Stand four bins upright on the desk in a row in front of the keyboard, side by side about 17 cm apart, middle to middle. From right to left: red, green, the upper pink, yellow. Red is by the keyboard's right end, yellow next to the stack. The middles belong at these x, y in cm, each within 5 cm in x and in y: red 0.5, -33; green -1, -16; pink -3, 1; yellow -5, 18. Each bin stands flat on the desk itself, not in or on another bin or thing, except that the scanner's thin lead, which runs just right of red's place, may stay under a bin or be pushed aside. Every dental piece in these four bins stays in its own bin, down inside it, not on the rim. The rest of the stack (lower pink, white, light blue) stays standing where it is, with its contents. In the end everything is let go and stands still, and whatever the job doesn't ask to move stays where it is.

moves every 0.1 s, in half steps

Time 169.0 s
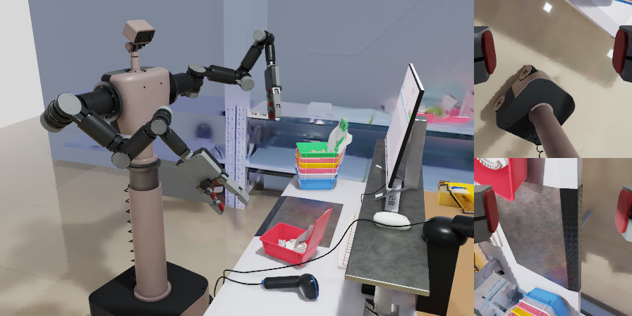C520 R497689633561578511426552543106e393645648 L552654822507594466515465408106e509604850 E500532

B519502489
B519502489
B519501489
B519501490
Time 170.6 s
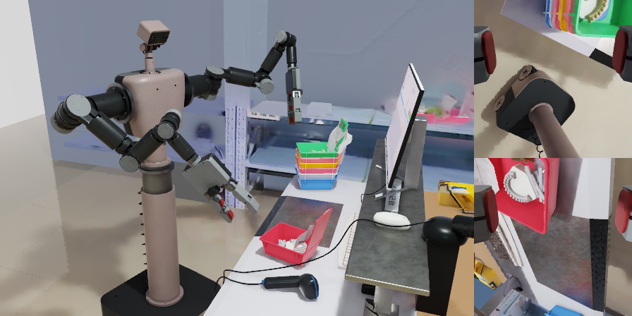C520 R505689616562578506430552548106e402645639 L575654801505594465508465407106e533604831 E500532

B519502489
B519502489
B519502490
B520502490
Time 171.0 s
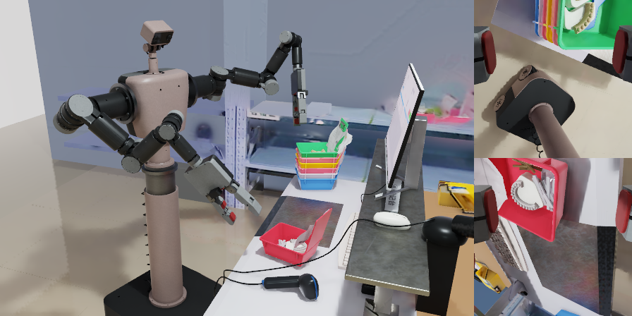C520 R507689612562578504431552550106e405645636 L581654794504594465505465407106e540604826 E500532

B520502489
B520502489
B520501489
B519501489
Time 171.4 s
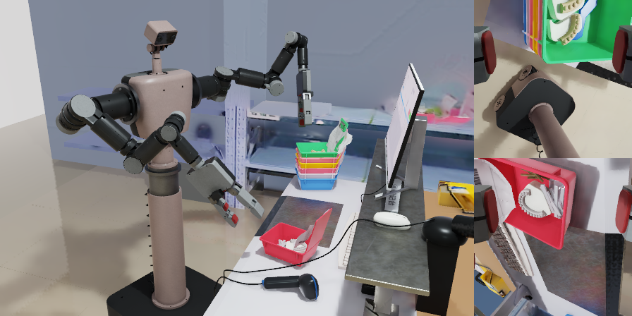C520 R509689607562578503432552551106e407645634 L587654788503594465503465406106e547604820 E500532

B519501490
B519502490
B519502490
B519502490
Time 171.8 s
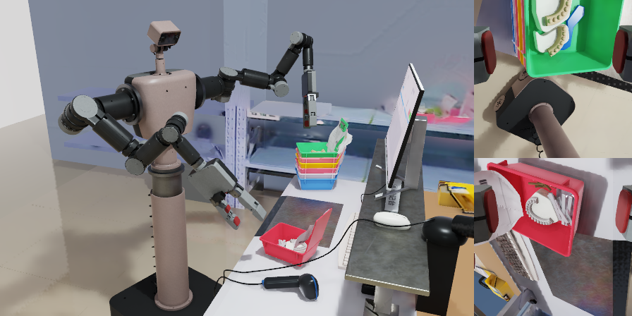C520 R511689602562578502433552553106e410645631 L592654782503594465502465406106e552604815 E500532

B519502490
B515501492
B510501495
B505500497
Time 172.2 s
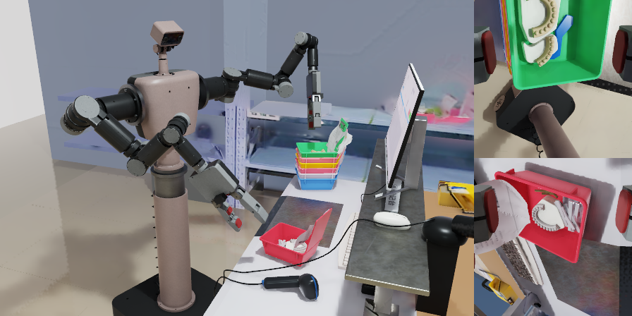C520 R512689599562578501434552554106e411645629 L596654777502594465500465406106e557604811 E500532

hold
hold
hold
E580581
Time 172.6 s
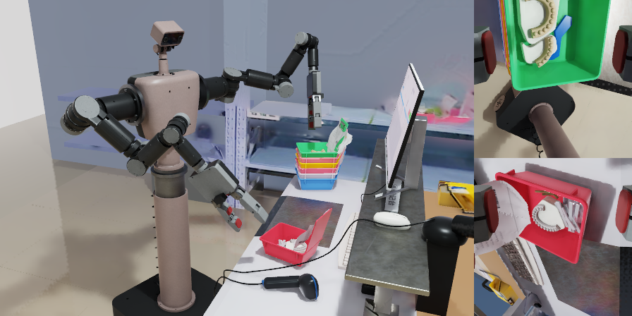C520 R512689599562578501434552554106e411645629 L596654777502594465500465406106e557604811 E500532

E580581
E538538
E505505
hold
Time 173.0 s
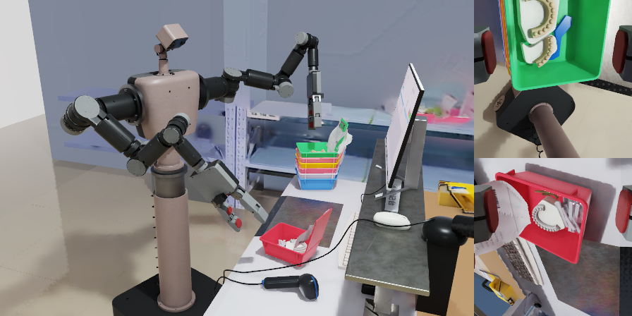C520 R512689599562578501434552554106e411646629 L596654777502594465500465406106e557604811 E516548

hold
R505506506500502500460 L502508504498500501460
R509512513500502500460 L504518509496500500460
R520526530500504500493e489518501 L510536520489502501492
R529536544501506502478e487522505 L513552527487502502477e481530543
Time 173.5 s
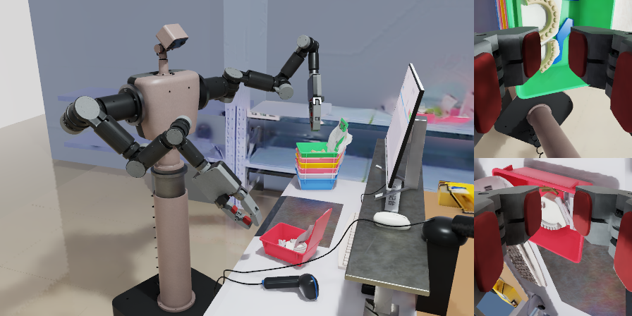C520 R515692603563578499436552556041e410648631 L598659779501591460498460409038e556608814 E516548

R534550554499506503511 L514564533486500503514e479536542
R540554561500506500500 L514572537483500502500
R540556565500506500500e492518524 L511566526487500500505
R540554561500508500507e495512512 L506556512492500502500
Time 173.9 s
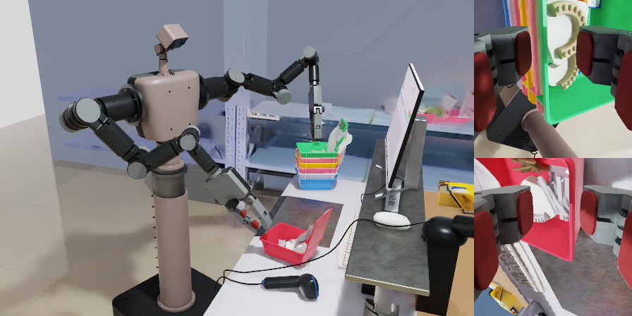C520 R524703615563578496439552560043e409651636 L601673785501587451497451413042e552615819 E516548

R534550545 L503544496
R530546532499502503505 L500536487498500501506
R528538515 L499530485
R525532505e503490470 L500526487
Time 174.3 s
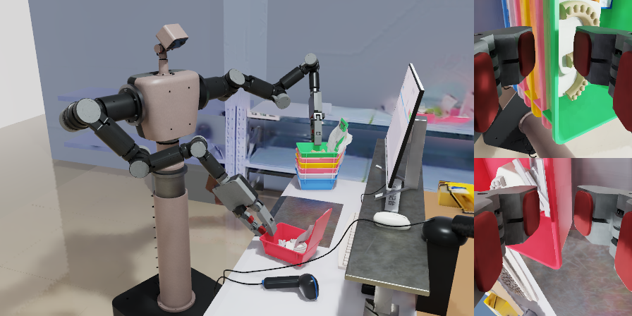C520 R531713621562579495440552561042e410651637 L601680782500586449498449414043e552620818 E516548

R520526499500502500507e500492460 L499518489500500500505
R514524493 L499510494
R511516495 L501504497
R505510497500500500509 L500502500500500500505
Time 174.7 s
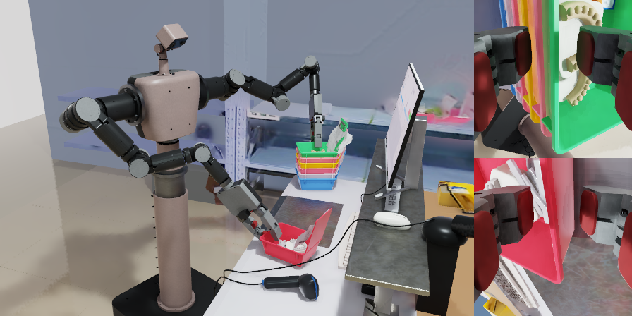C520 R533717620562579494440552561045e411649633 L601682781500586449497449414046e551622817 E516548

R504504500500500500465e499494476 L500500500500500500466
R502500499500500500467e497496477 L500500500500500500465
R497500495
hold
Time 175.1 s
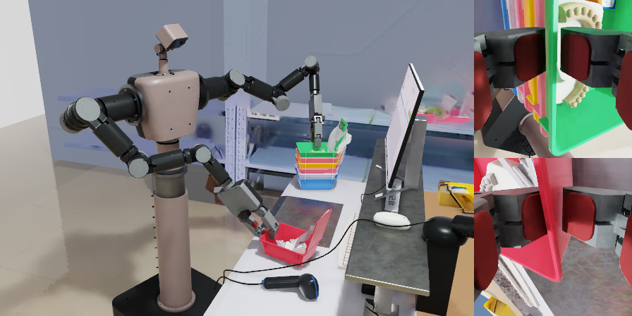C520 R534717621562578494440552561007e411648630 L601682782500586449498449414009e551622817 E516548

R500500500500500500506
hold
R500498500500500500505
hold
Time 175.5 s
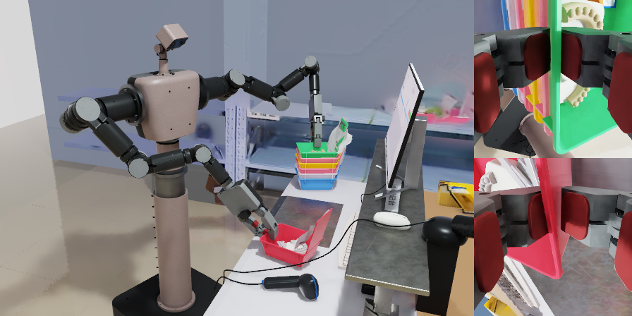C520 R534717621562578494440552561009e411649630 L601682782500586449498449414010e551622818 E516548

hold
hold
R500496500498500496500 L499496498496500500500
R500492500496502493500 L500494500491500500500
R497484499494504492500 L500484500485500501500
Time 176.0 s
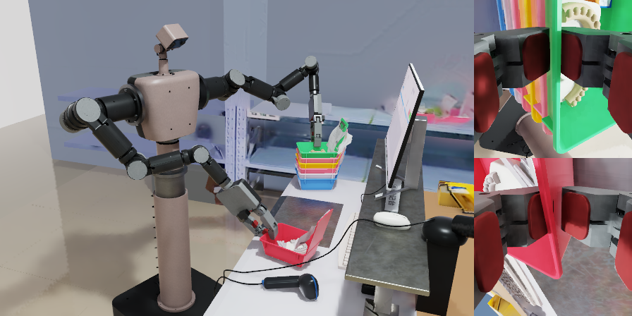C520 R534716620564576492443555561009e409651631 L601681781500584445498445416010e551621819 E516548

R500476500493504490500e476524492 L500476500480500501500
R501472502494504487500e478520491 L503460501482498500500
R499470498493504490500 L503448501484498499500
R498476501496502496500 L503448501488500499500
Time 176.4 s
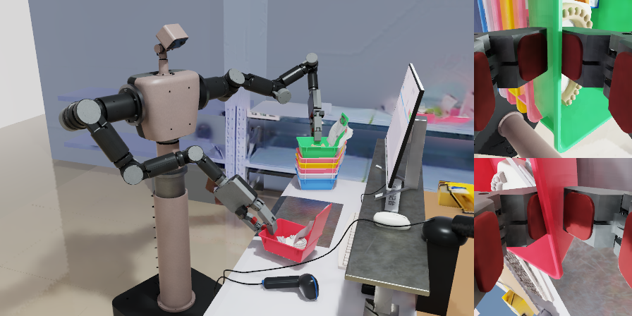C520 R533711620569571486449561561009e405655631 L601673781500576435498435424010e551614822 E516548

R501480502 L501452502
R500488500 L500464500
R500496500 L502476499
L502488499
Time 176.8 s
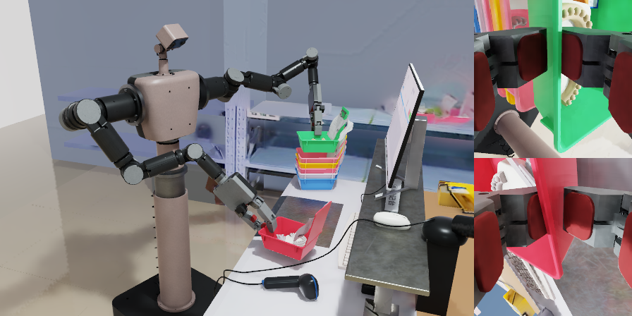C520 R533709620569571486449561560009e405655631 L601667782500576435498435424010e551608824 E516548

L500496500
hold
hold
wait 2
R494500492502496499500 L496498488
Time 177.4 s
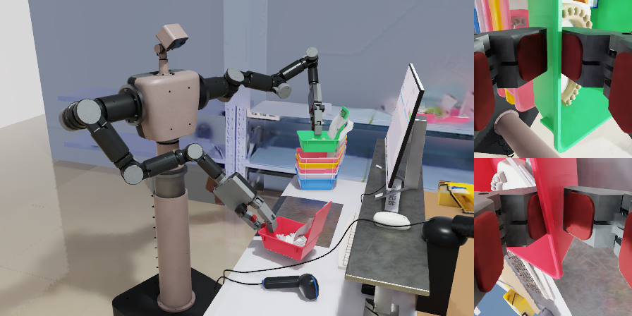C520 R533709620569571486449561560009e405655631 L601667782500576434498434424010e551608824 E516548

R486502485502492499500 L493500477
R467504470503486501500 L484502454500504500500
R453504456501480502500 L478500433501506497500
R440508443503476501500 L472500413501506497500
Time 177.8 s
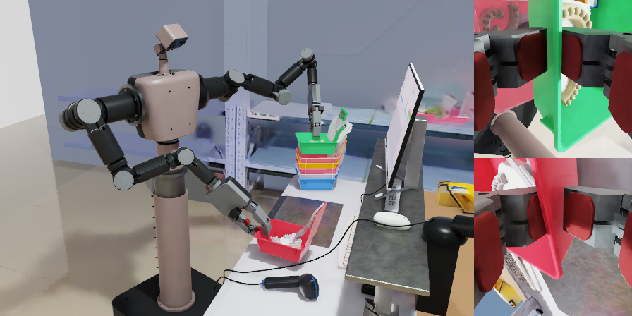C520 R527710616570572495442560554009e399657622 L598666773500576435497435424010e552617819 E516548

R434508435504472503500 L469500402499506498500
R441510436504476503500 L467504398499508498500
R452510444503480501500e462480447 L466506396500508500500
R469516460501488502500e478490473 L465516394502508499500
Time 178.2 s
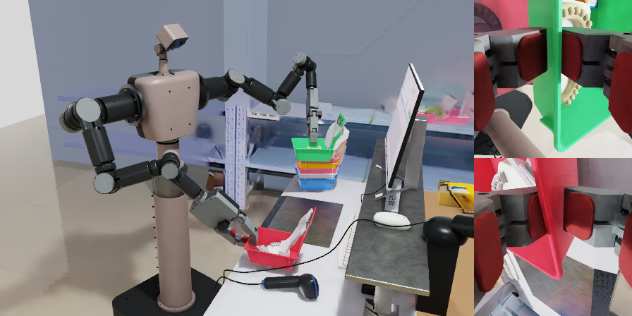C520 R514713603568573511431558543009e387653605 L590667750497576435493435424010e552630804 E516548

R483520475501494502500 L463524395501510497500
R494520487 L463534395500510500500
R498520492 L463544395500510500500
R500514496 L460548395500510500500
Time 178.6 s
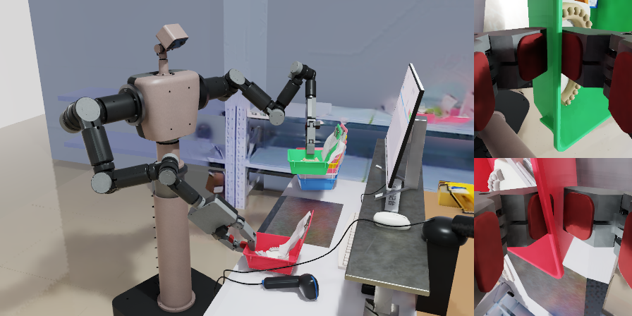C520 R513716601568573512430558541009e386653604 L583675727493576436488436425010e550639791 E516548

R499510498 L461548396500510500500
L463546395500510500500
L460548395500510500500
R500500500502502499530 L460548395500510500500
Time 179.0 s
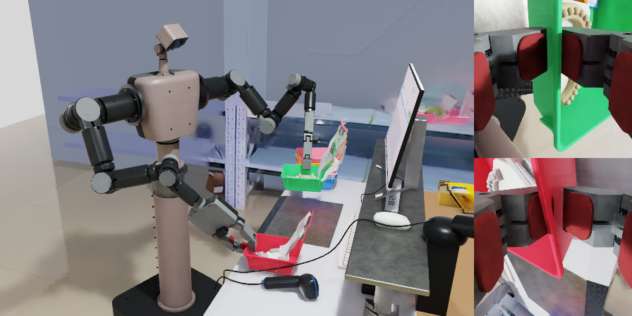C520 R514717600568573512430558541019e386653604 L576685705489576437482436425010e545646781 E516548

R498498501502502499530 L461548396501510502500
R498498501500500500510 L461546396501510502500
L461546396500510500500
R497492499 L461546396500510500500
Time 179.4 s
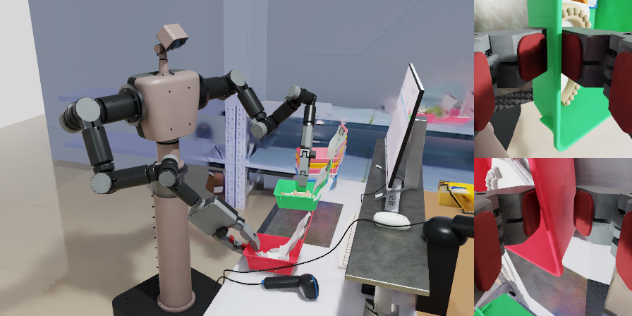C520 R513717601568572513430558542037e386653604 L568695683484577438478436426010e540648771 E516548

R495488498501500502507 L461548396500510500500
R492476497502500504500 L462546394500510500500
R490464498503500505505 L461546396500510500500
R487450496503500510540 L465540408500510500500
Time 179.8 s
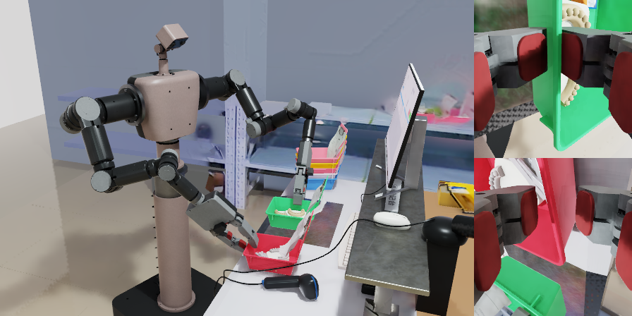C520 R511712600565575514428554542050e388649601 L561706661480577439473436428010e538646761 E516548

R484442490504500512540 L469538420500508500500
R483434484505500515540 L478528439
R482432482507500519531 L483524457
R486438480506500517515 L490520471
